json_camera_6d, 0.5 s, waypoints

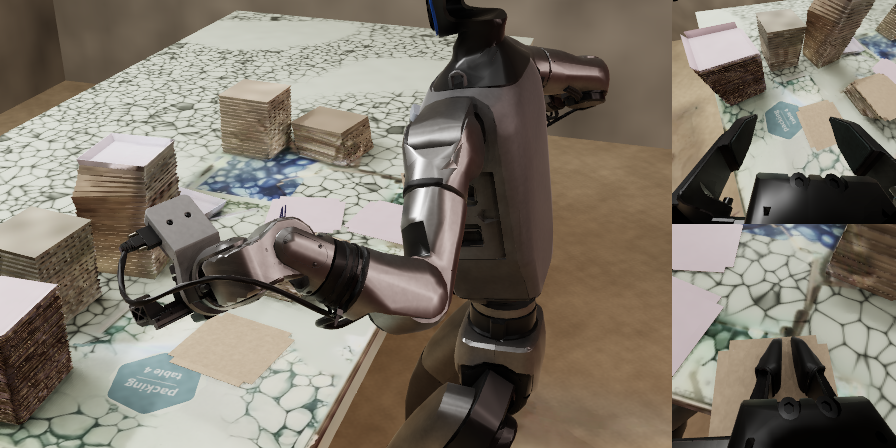R 128 -84 1456, -75 56 35, 6 -47 88, 10. L -169 75 869, -53 20 83, 74 -36 56, 82. Camera 620, 0 -88 -47
{"right": {"position": [0.128, -0.084, 1.456], "rotation": [-0.659, -0.681, -0.319, 0.059, -0.469, 0.881], "gripper": 0.010}, "left": {"position": [-0.169, 0.075, 0.869], "rotation": [-0.412, -0.911, -0.037, 0.745, -0.359, 0.562], "gripper": 0.082}}

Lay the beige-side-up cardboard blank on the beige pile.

{"right": {"position": [0.160, -0.103, 1.418], "rotation": [-0.639, -0.507, -0.578, 0.092, -0.797, 0.598], "gripper": 0.019}, "left": {"position": [-0.169, 0.075, 0.869], "rotation": [-0.411, -0.911, -0.037, 0.745, -0.359, 0.562], "gripper": 0.082}}
